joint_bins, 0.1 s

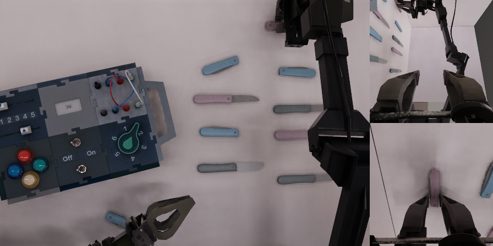R joints -5 66 -55 -1 75 89, 602 -336 15, 5 0 -100, -100 5 -5, 22. L joints -59 22 60 1 -83 90, 216 -76 193, 50 -86 0, 1 1 100, 44. Camera 301 -4 844, 8 -11 -99, -4 -99 11

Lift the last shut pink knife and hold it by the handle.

129 121 135 128 129 126 0 128 128 128 128 128 128 163
